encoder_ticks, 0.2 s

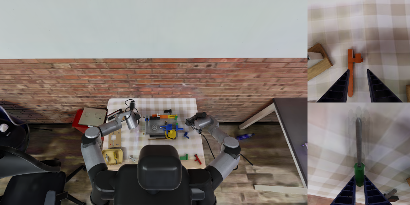R joints -55 -62 71 -72 -84 34 82, 489 -298 24, 33 16 -93, -52 86 -3, 15. L joints -70 46 -76 -85 46 60 21, 516 156 74, 50 3 -87, 0 -100 -3, 33. Camera 25 -4 1296, 45 0 -89, -1 -100 0
1420,1342,2852,1224,1096,2435,2977,15,1253,2573,1180,1082,2572,2736,2281,33

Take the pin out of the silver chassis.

1423,1341,2854,1225,1096,2433,2975,0,1253,2573,1180,1082,2572,2736,2281,32
